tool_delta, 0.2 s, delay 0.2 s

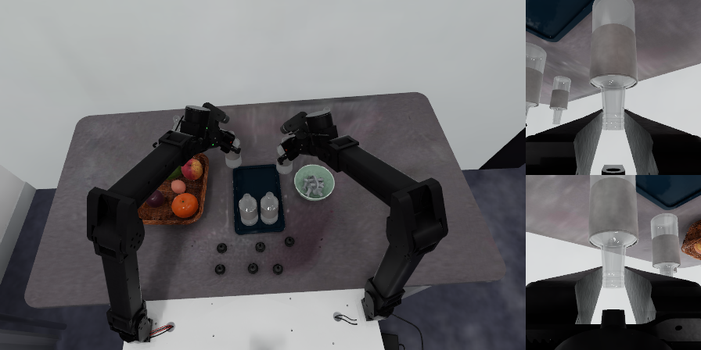R 61 750 563, -52 64 57, -74 -1 -67, 22. L -110 756 594, 46 65 60, -79 0 61, 22. Camera 920, -1 86 51, 100 1 0

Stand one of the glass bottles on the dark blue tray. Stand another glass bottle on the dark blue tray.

R506551482489496490478 L501452479509495509478
